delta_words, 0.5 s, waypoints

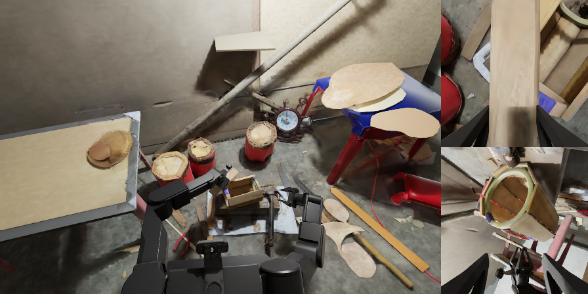R 312 1143 599, -76 47 46, -30 37 -88, 54. L -22 1112 668, 17 94 30, 76 7 -65, 46. Camera 1430, -2 76 65, 100 3 0

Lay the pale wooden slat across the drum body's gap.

R right 0 tipaway 0 open 1 L right 51 away 1 tipaway 3 cw 20 tipright 3 close 7
